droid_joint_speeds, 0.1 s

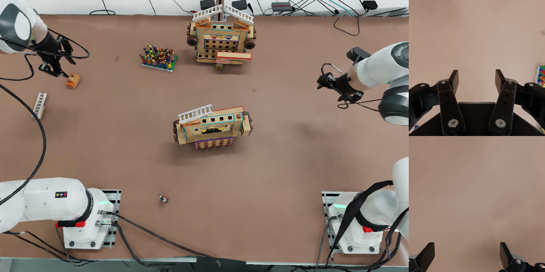R joints -92 66 109 -152 -75 112 95, 419 -410 202, 25 5 -97, -49 -86 -17, 88. L joints 6 -13 2 -133 -4 120 -64, 467 562 283, 0 -6 -100, 95 -31 2, 55. Camera -49 58 1044, 33 1 -95, 1 -100 -1

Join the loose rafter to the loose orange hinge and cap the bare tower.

[0.00, 0.00, 0.00, 0.00, 0.00, 0.00, 0.00, 0.00, 0.28, 0.01, 0.13, -0.03, 0.00, 0.04, -0.78, 0.38]
